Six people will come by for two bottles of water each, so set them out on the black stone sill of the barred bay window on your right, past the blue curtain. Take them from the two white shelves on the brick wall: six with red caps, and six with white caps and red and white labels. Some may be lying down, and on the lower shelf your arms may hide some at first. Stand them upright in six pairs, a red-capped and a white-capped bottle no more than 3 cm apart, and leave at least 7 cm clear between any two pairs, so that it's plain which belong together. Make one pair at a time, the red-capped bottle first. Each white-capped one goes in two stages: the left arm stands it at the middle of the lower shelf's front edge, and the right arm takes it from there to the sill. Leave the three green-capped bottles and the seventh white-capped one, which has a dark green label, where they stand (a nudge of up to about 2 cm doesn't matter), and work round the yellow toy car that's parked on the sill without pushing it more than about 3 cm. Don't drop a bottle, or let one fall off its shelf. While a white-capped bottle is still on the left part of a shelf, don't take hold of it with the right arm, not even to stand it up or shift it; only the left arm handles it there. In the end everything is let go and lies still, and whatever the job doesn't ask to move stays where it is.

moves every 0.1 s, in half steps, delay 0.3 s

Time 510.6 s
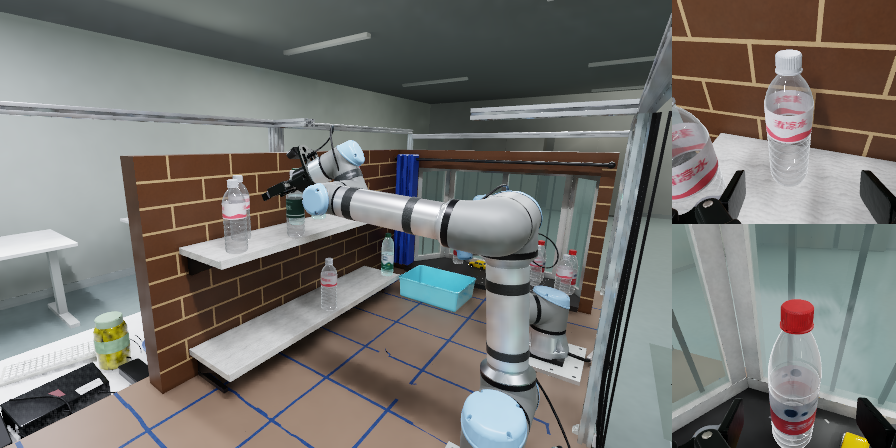C513 R684636761530542586594500467087 L439535526418543537541500591088

L490500503
L493500502
hold
hold
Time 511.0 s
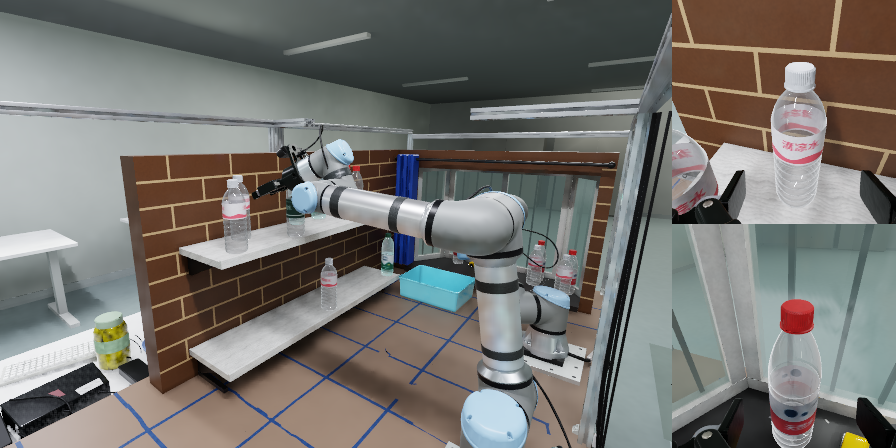C513 R684636761530542586594500467087 L435535527417542536540500592088

hold
hold
hold
hold
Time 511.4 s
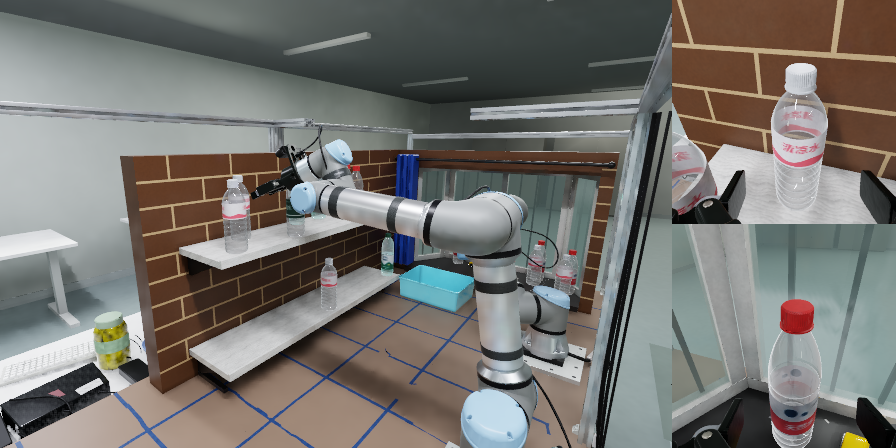C513 R684636761530542586594500467087 L434535527417542536539500592088

R479500492500496500500
R422494468500486500500
R339488425497470500500
R251478370500454500500
R280478381500458500500
R229476329500446500500
R297482364500460500500
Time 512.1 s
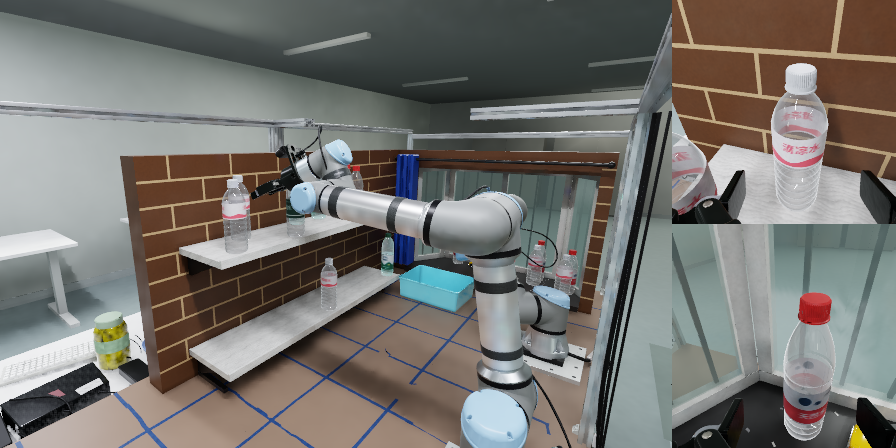C513 R672636755523543587597500474087 L434535527417542536539500592088

R251478305500448500500
R311482345500460500500
R270480282500446500500
R327486326500458500500
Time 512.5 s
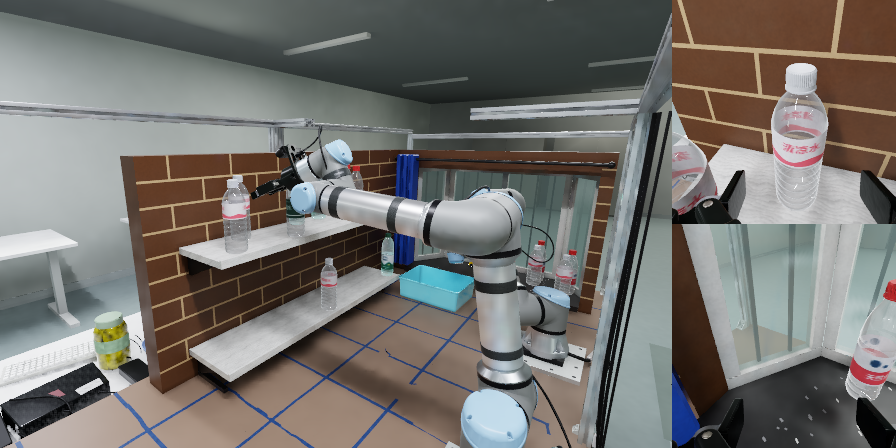C513 R642634738506543590600500494087 L434535527417542536539500592088

R298484268500446500500
R350488319500458500500
R334488270500450500500
R379490323500462500500
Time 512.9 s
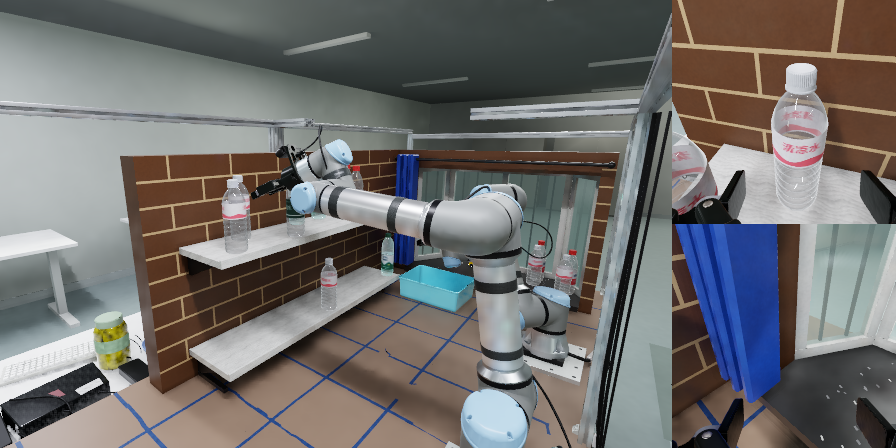C513 R618632715488543589599500514087 L434535527417542536539500592088

R376492290500458500500
R387492289500458500500
R408494314502464501500
R434494363502474501500
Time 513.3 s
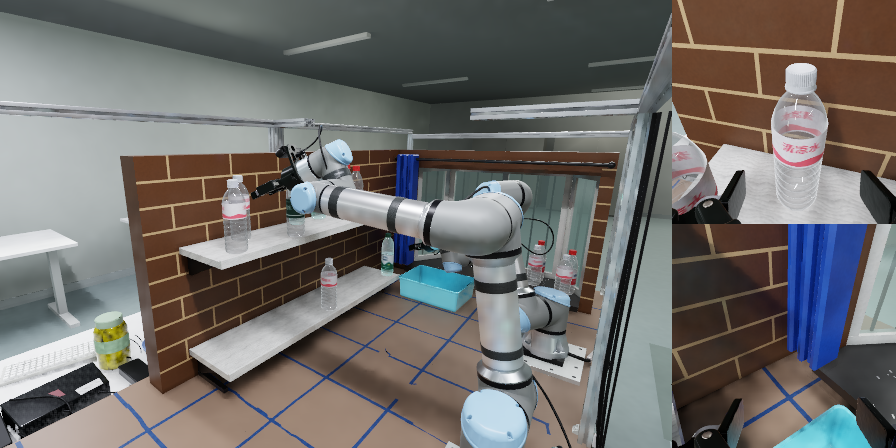C513 R600631691471544585595500532087 L434535527417542536539500592088

R461496414502484501500
R480496453500490500500
R491498476
R495498489
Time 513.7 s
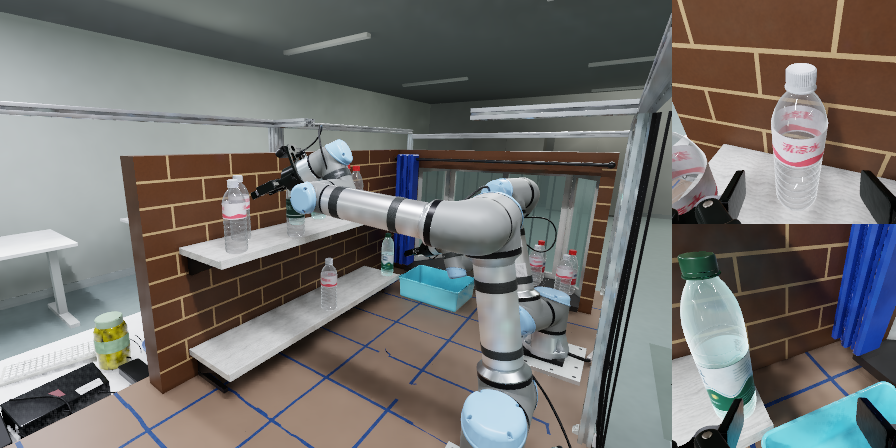C513 R589630670460543581590500544087 L434535527417542536539500592088

R498498496
hold
hold
hold
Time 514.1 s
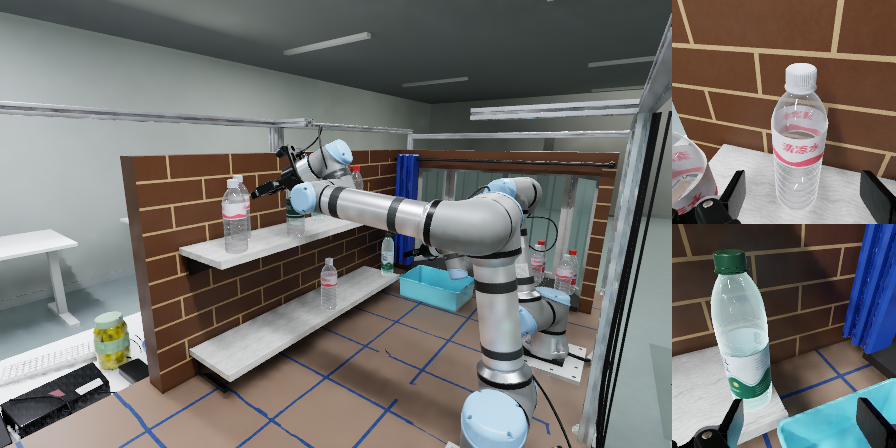C513 R588630667458544580588500547087 L434535527417542536539500592088

R502500504
R502500504
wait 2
R479500492500496500500
R415498460500482500500
R325494407500460500500
R230488334500438500500
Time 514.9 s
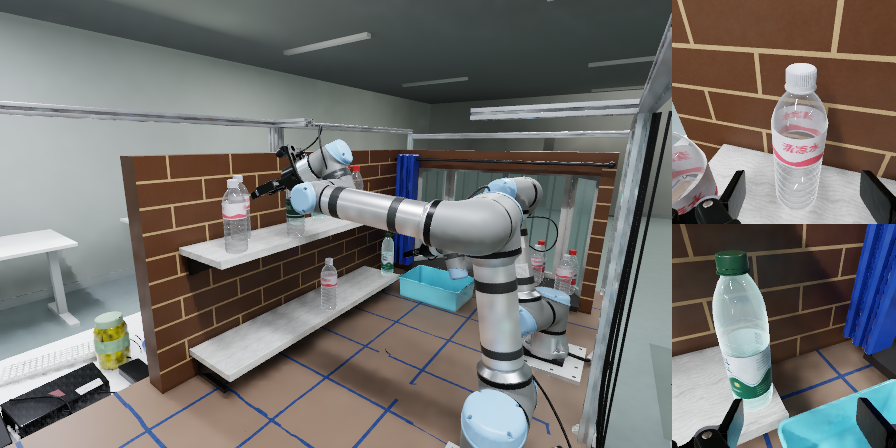C513 R588630667458544580588500547087 L434535527417542536539500592088

R261490350500444500500
R319492378500458500500
R284490327500446500500
R337492361500458500500
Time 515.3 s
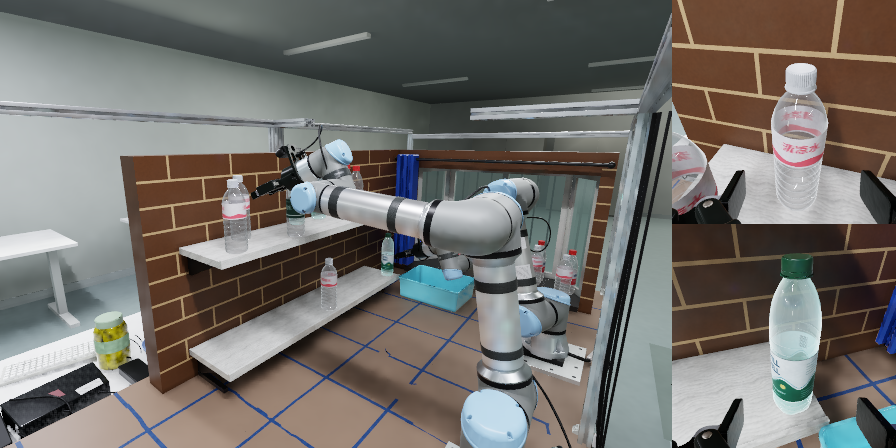C513 R566629656445543571579500561087 L434535527417542536539500592088

R274488278502440501500
R323490316502452501500
R286486244502438501500
R340490296500452500500
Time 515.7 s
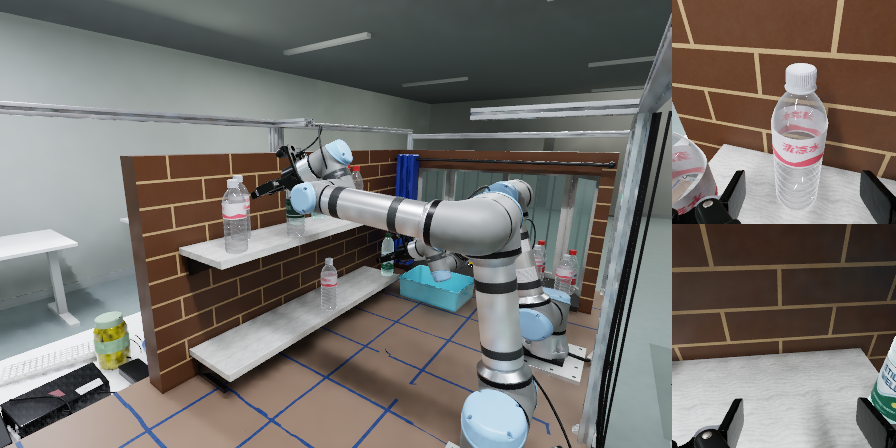C513 R543628639432543560566500575087 L434535527417542536539500592088

R324488245500442500500
R374490304500456500500
R375490282500454500500
R400492311500462500500
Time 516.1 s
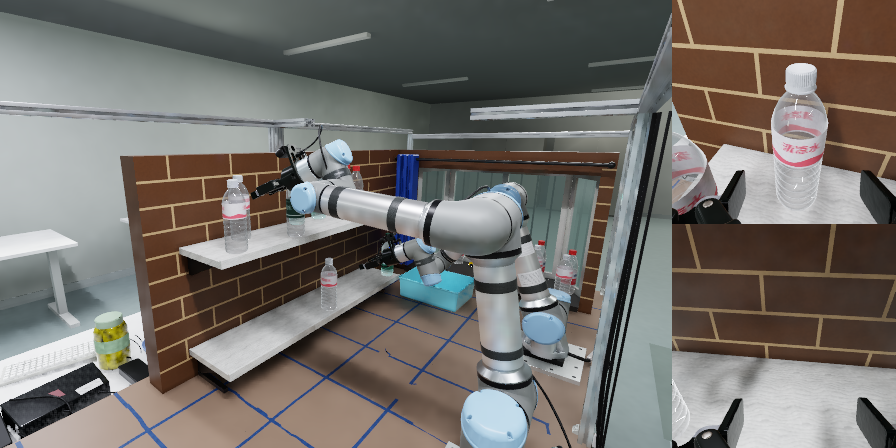C513 R520626613420543543548500588087 L434535527417542536539500592088

R429494356500472500500
R455496405500482500500
R476498445500490500500
R488500472500494500500
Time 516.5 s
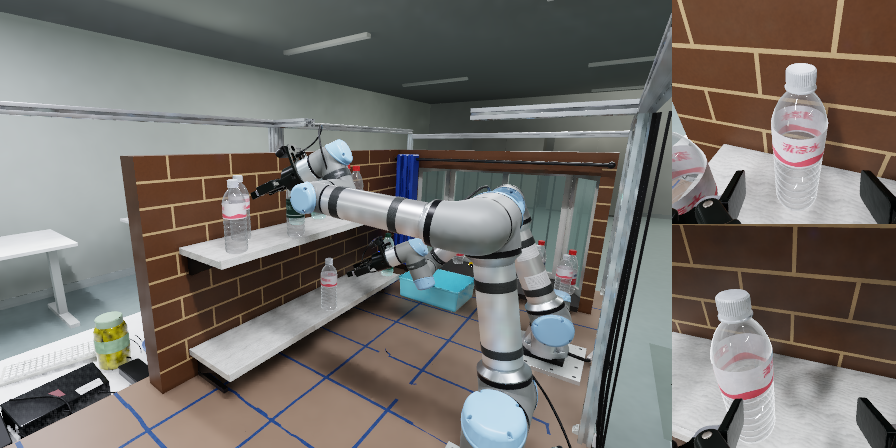C513 R506625589414542528531500595087 L434535527417542536539500592088

R495502486
hold
R504502505
R504502508
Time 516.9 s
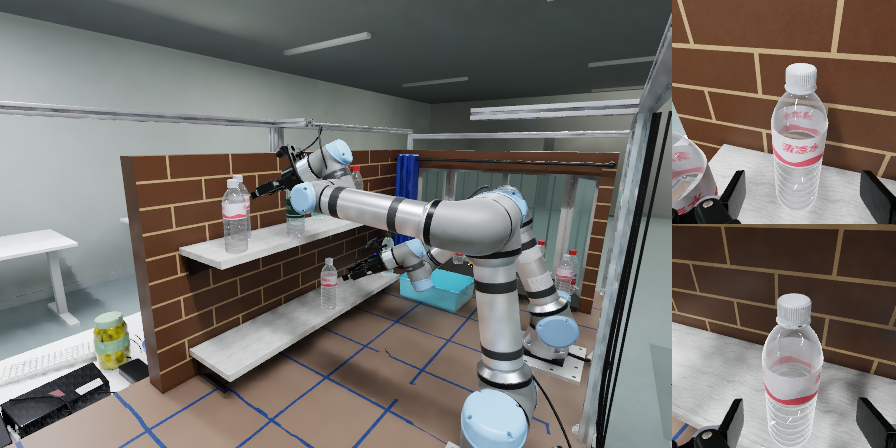C513 R503624582413542525527500596087 L434535527417542536539500592088

R506500509
R506500509
R504500508
R477508511
R423528523
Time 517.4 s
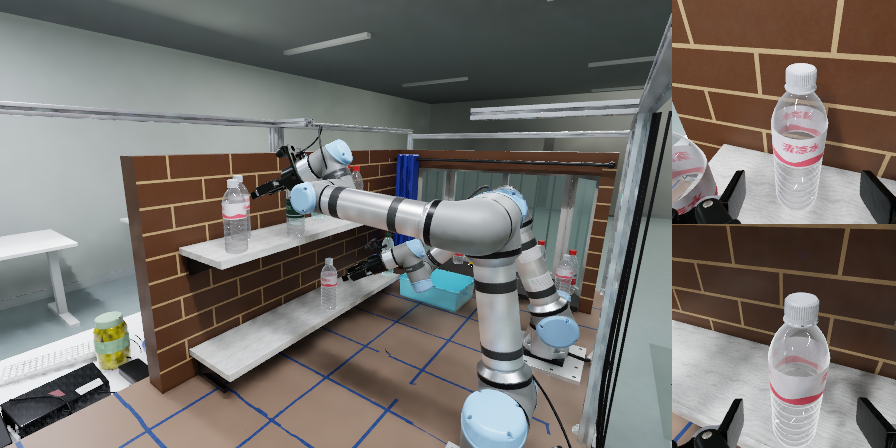C513 R503625581413542524526500596087 L434535527417542536539500592088

R371554534
R359566533
R386556523
R425540512
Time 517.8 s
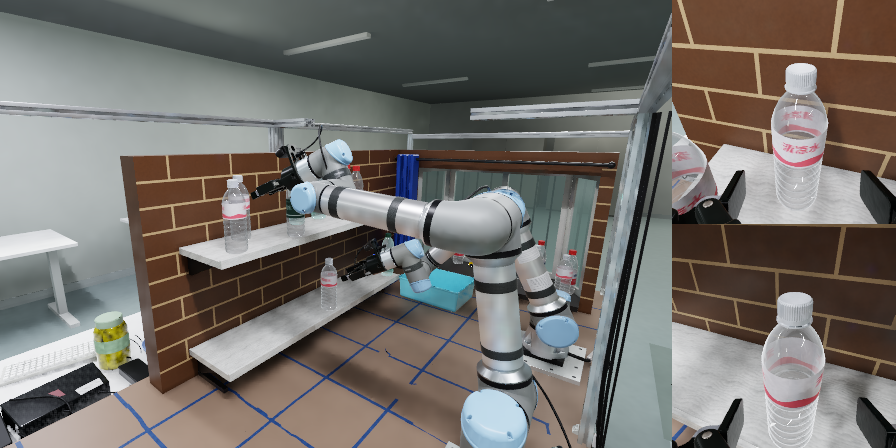C513 R499626584413542525527500596087 L434535527417542536539500592088

R458524504
R477512498
R491506496
R498500496
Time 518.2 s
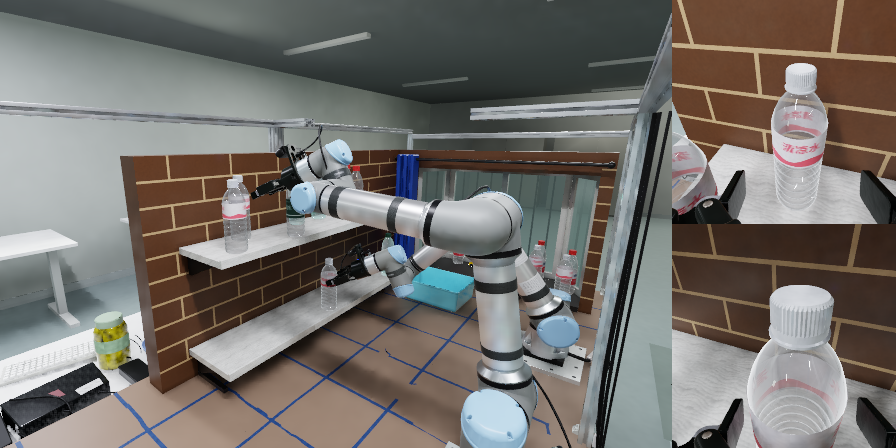C513 R486633587413542525527500596087 L434535527417542536539500592088

R504496495
R507496498
R507494498
R507494500
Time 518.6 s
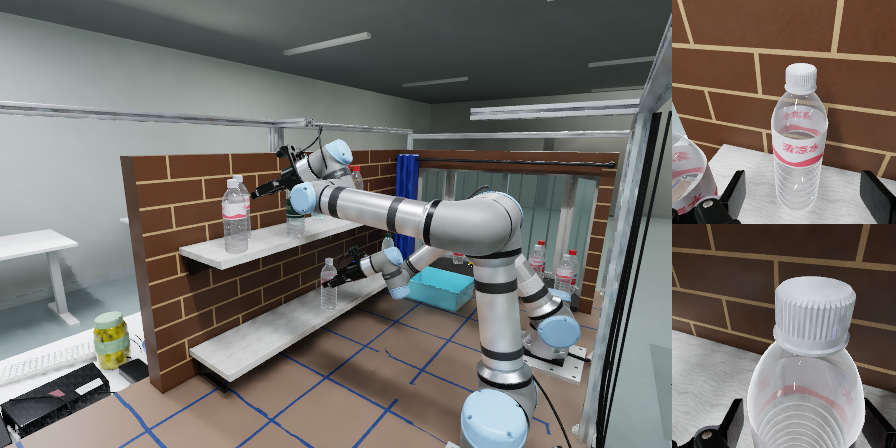C513 R483634587413542524527500596087 L434535527417542536539500592088

R504494501
R503496502
hold
hold
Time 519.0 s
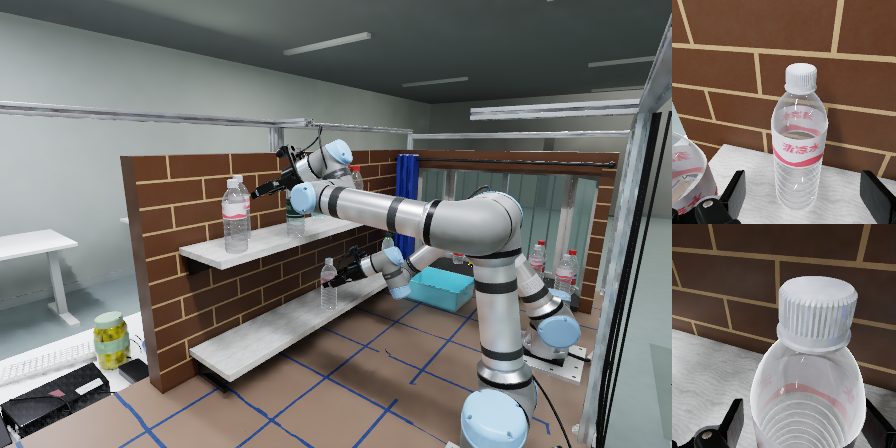C513 R484634587413543524527500596087 L434535527417542536539500592088

hold
hold
hold
hold
